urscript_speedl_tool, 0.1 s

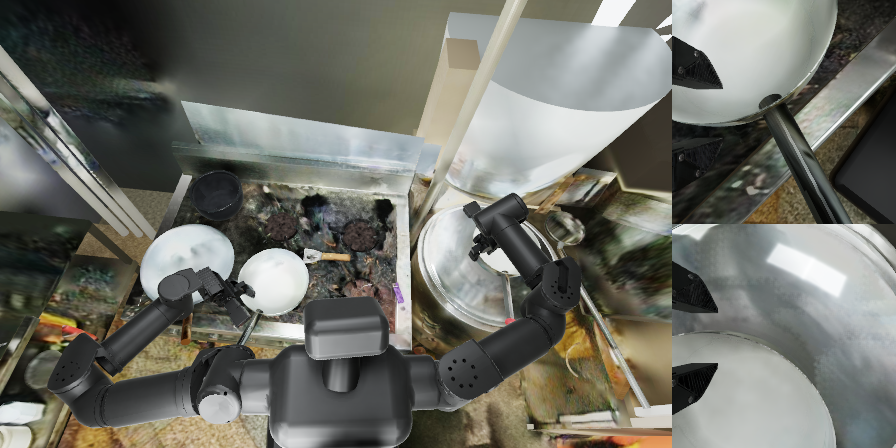R 556 1102 557, 21 97 9, 90 -23 36, 47. L -279 1142 392, 18 97 16, -75 24 -62, 47. Camera 1232, 2 85 52, 100 -3 0

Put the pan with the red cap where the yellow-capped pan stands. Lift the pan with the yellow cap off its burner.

speedl(in_tool([0.007, 0.001, 0.088, 0.00, 0.00, 0.00]), a=5) # right
rq_move(156) # right
speedl(in_tool([0.000, -0.009, 0.091, 0.03, -0.01, 0.00]), a=5) # left
rq_move(156) # left
